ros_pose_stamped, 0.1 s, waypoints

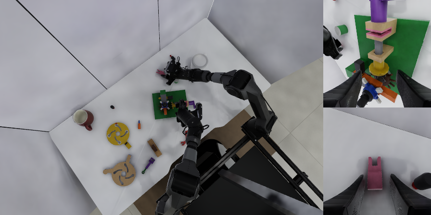R 548 -135 18, 68 33 -65, 43 -90 0, 37. L 328 -42 89, 58 -11 -80, -70 44 -57, 52. Camera 240 140 1022, 15 -12 -98, -63 -78 0
right_pose: {position: {x: 0.5482, y: -0.1350, z: 0.0182}, orientation: {x: -0.886, y: -0.202, z: -0.407, w: 0.093}}
right_gripper: {position: 0.0369}
left_pose: {position: {x: 0.3281, y: -0.0415, z: 0.0886}, orientation: {x: -0.488, y: 0.815, z: -0.207, w: 0.234}}
left_gripper: {position: 0.0520}

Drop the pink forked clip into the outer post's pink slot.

right_pose: {position: {x: 0.5485, y: -0.1323, z: 0.0180}, orientation: {x: -0.886, y: -0.203, z: -0.405, w: 0.096}}
right_gripper: {position: 0.0362}
left_pose: {position: {x: 0.3289, y: -0.0422, z: 0.0889}, orientation: {x: -0.486, y: 0.815, z: -0.207, w: 0.237}}
